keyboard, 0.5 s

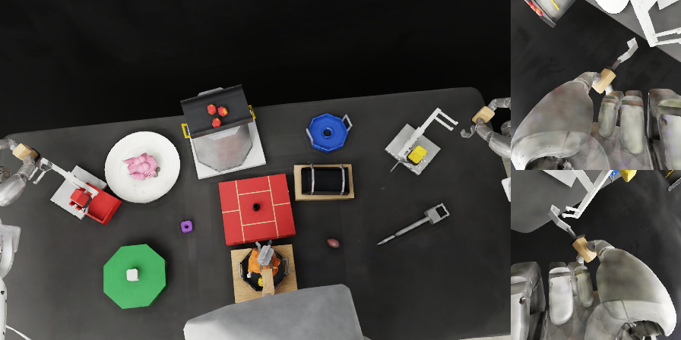R 469 889 418, -52 62 59, -73 3 -68, 15, tips -38 -83 195, -37 -105 194, -19 -77 100, 0 -79 94, 19 -84 81. L -439 846 319, 47 56 68, -84 4 54, 15, tips -40 86 193, -39 109 194, -17 76 101, 2 78 95, 21 81 85. Camera 1073, 0 95 32, 100 0 0

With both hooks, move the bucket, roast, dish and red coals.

R> x15 L> a52 f21 s32 k2 q6 j2 x15
